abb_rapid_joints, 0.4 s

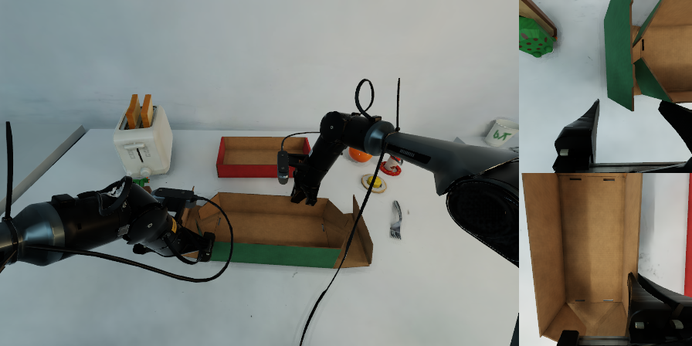R joints 21 119 -97 17 66 -72, 390 -77 77, 1 26 -96, 100 -6 -1, 2. L joints -29 80 -43 11 42 -32, 250 183 71, 26 -2 -96, -12 -99 -1, 98. Camera 15 32 512, 73 -2 -68, -1 -100 2
T_ROB_R: MoveAbsJ [21.4,118.9,-97.1,16.7,65.9,-72.2], vmax, fine, tool0;
T_ROB_R: g_MoveTo 2.4;
T_ROB_L: MoveAbsJ [-29.3,80.4,-43.0,11.1,42.0,-32.1], vmax, fine, tool0;
T_ROB_L: g_MoveTo 98.3;

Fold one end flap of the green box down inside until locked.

T_ROB_R: MoveAbsJ [22.7,119.0,-97.1,16.6,67.5,-72.3], vmax, fine, tool0;
T_ROB_R: g_MoveTo 0.0;
T_ROB_L: MoveAbsJ [-20.1,86.4,-47.5,-12.8,40.7,8.0], vmax, fine, tool0;
T_ROB_L: g_MoveTo 99.2;
